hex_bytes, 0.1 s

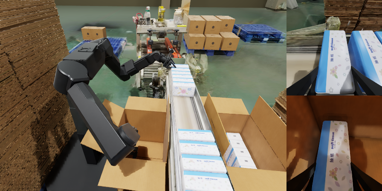R -92 805 519, -14 80 -58, 99 8 -13, 56. L 250 537 1201, 87 48 -11, -10 -5 -99, 55. Camera 933, 0 56 83, 100 0 0

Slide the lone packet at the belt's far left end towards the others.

8008008007FC80580DCB9800800800800800800CBD
